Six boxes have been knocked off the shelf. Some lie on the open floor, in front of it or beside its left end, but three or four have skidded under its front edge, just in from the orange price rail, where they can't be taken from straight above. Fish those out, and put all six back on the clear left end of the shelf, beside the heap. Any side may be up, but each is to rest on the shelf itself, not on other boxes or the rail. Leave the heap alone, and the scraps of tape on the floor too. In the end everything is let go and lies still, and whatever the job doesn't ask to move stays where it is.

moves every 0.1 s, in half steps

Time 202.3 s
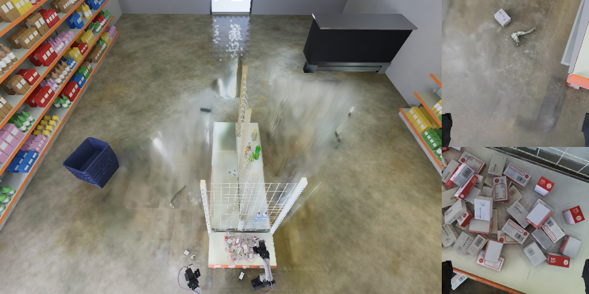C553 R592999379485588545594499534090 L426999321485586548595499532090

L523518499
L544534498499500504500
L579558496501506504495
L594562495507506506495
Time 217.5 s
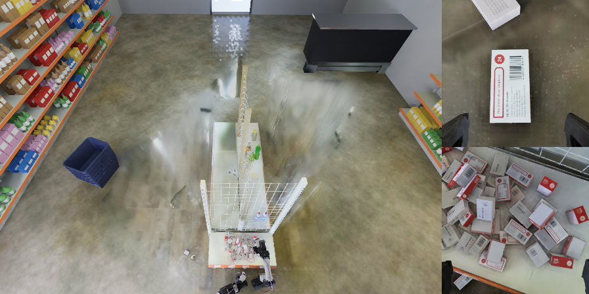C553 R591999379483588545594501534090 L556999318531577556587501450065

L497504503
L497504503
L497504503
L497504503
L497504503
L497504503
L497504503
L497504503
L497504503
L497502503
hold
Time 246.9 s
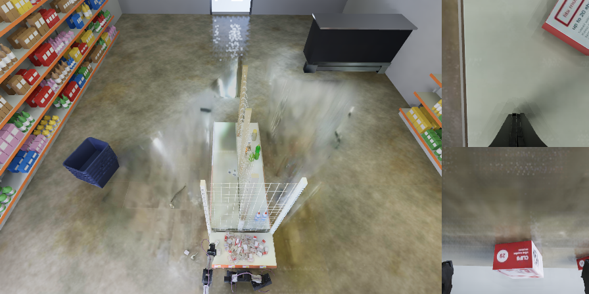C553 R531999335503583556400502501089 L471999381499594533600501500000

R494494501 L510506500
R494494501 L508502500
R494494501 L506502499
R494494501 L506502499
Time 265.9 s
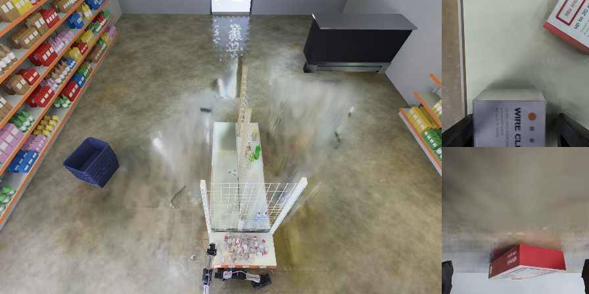C553 R505999344502582557400500503089 L471999380498595531600503500053

R497512520 L512356474505498497500
R501516513 L500328467511494496500
R503518513 L488314462517490496500
R505518514 L449338445519486496500
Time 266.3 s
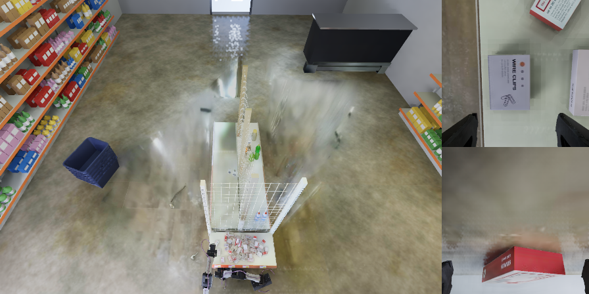C553 R504999346501582558400500501089 L471999375498595532600502500053

R505516514 L413372426515484495500
R503516513 L379410412511484496508
R504516511 L358426413511484498508
R504518509 L363432420515488499509
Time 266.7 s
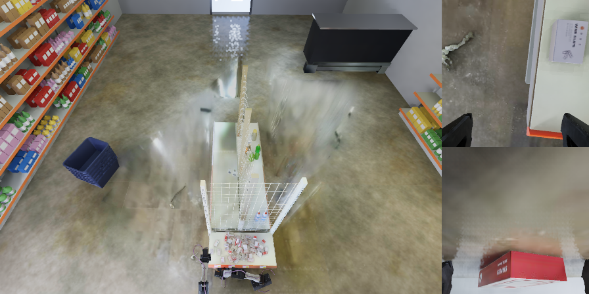C553 R504999347500581558400499501089 L455999363495594533600501510061

R507520506 L372434425516494500505
R509518504 L384434434516498500506
R512518503 L391436437516500502500
R512520503 L412442444514504501500
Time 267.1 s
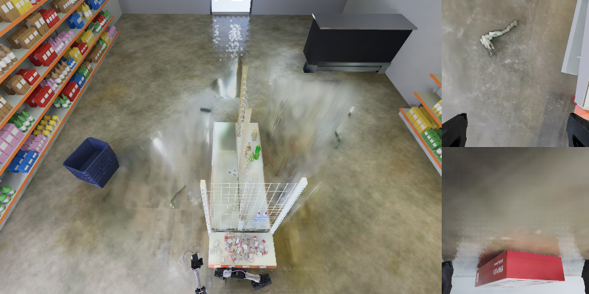C553 R503999347500581559400499501089 L430999350493593535598501519068

R512518503 L428448448512506501500
R512520503 L450452458512508501500
R512520501 L463454465512508501500
R512518501 L485456478512508503500
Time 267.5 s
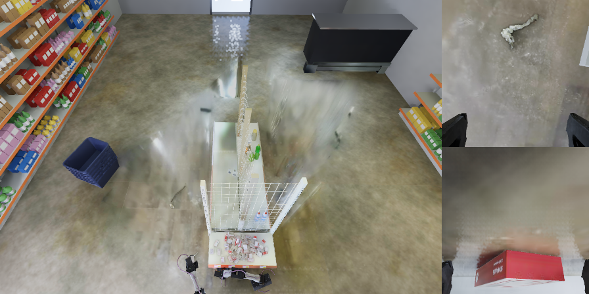C553 R503999348500581559400499501089 L420999344493593536598500519068

R512520501 L499458487512508503500
R512520501 L506462493510506502500
R512520501 L507462496510504502500
R512518501 L505462497512502503500
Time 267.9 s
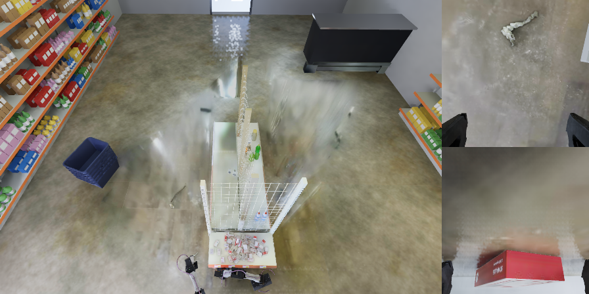C553 R503999348500581559400499501089 L420999343494593536599500516068

R512518501 L504462499512502503500
R512518501 L502460499512502503500
R512518501 L502460499512502503500
R512518501 L502460499512500503500
R512518501 L504460501512500501500
R512518501 L504460501514500501500
R512518501 L502460500514500503500
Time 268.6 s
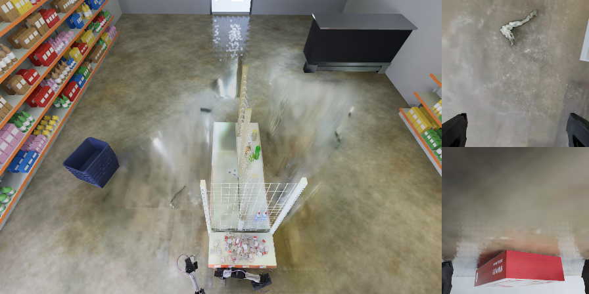C553 R503999348500581559400499501089 L420999342495593535599500516068

R512518501 L502460500514500503500
R512518501 L502460500514500503500
R512518501 L502460500514500503500
R512518501 L502460500514500503500
R512518501 L502460500514500503500
R512518501 L502464500512500503500
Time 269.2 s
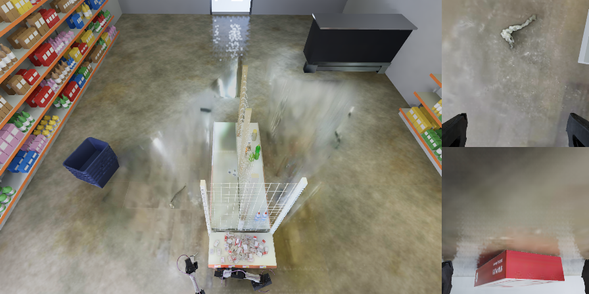C553 R503999348500581559400499501089 L420999342494592539599500516068

R512518501 L500478500508500502500
R512518501 L498494501
R512518501
R512518501
R512518501
R512518501
R512518501
R512520501
R512522501
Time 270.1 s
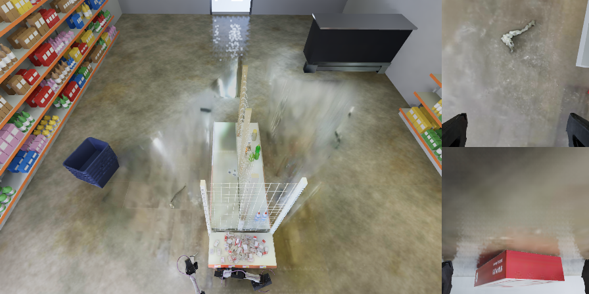C553 R503999348500581559400499501089 L420999342493591541599500516068

R512522501497500495460
R512522501497500495460
R515522499497500495460
R515522499497502495460
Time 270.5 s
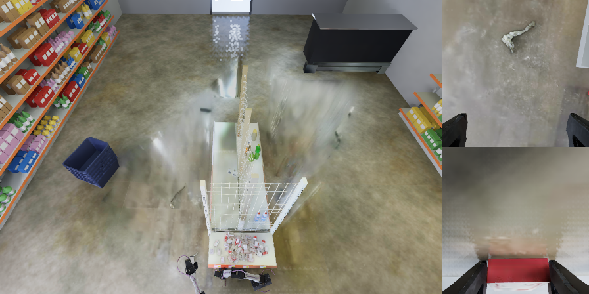C553 R503999348499581559400499500039 L420999342493591541599500516068

R515522499497502495460
R515522499497502495465
R515522499497500495465
R515522499497500495465
R514500477
R515478454
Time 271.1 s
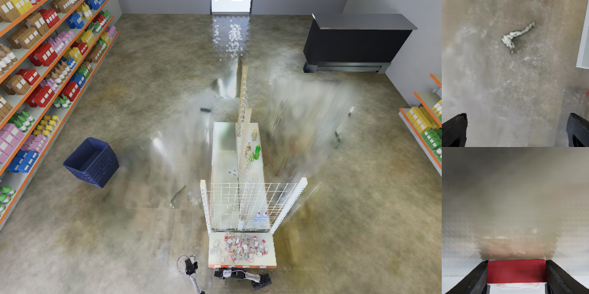C553 R503999348500581559400499501036 L420999342493591541599500516068

R514454423497502495490
R510432398
R502404379496500499490
R492382379
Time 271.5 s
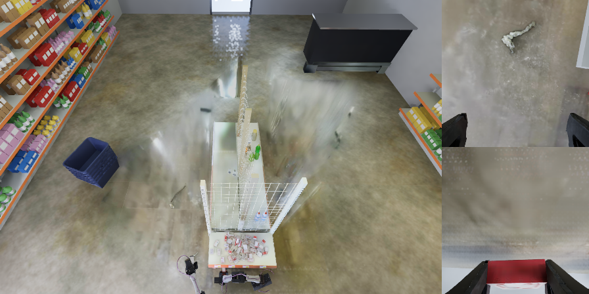C553 R504999332502581559400504498036 L420999342493591541599500516068

R488366384497502505490
R493364389495502503490
R497360415494500499490
R498356438493500494490
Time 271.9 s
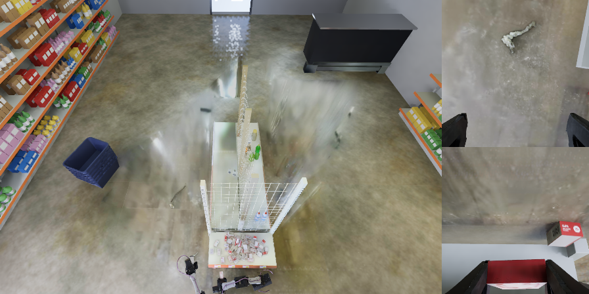C553 R499999316497581559400499495036 L420999342493591541599500516068

R492350484493500494490
R485344519495498495490
R482350557496494493490
R478356583494492490490
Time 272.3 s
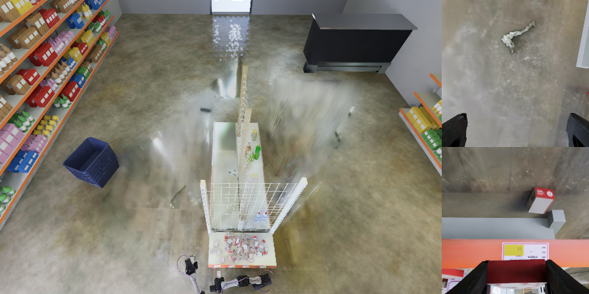C553 R491999317495582557400497494036 L420999342493591541599500516068

R474378601494488490490
R469398606494486490490
R466450601495484488490
R460496593493482486490
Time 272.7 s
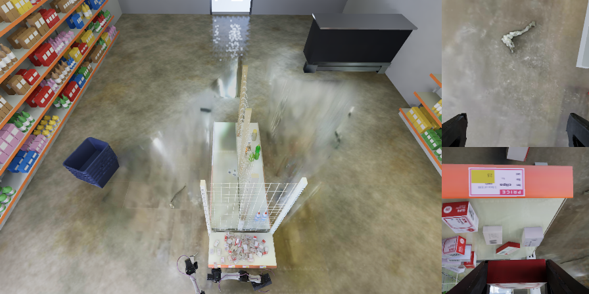C553 R483999334491582556400493493036 L420999342493591541599500516068

R462558582494482482490
R462588573492482482490
R464588557493484488490
R458574548494486499490
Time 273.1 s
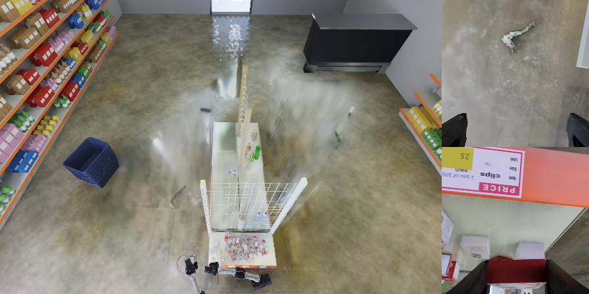C553 R477999350496584554401503488036 L420999342493591541599500516068

R464556529495488503490
R467544517497490505490
R476536505497494505490
R484536500497496505490
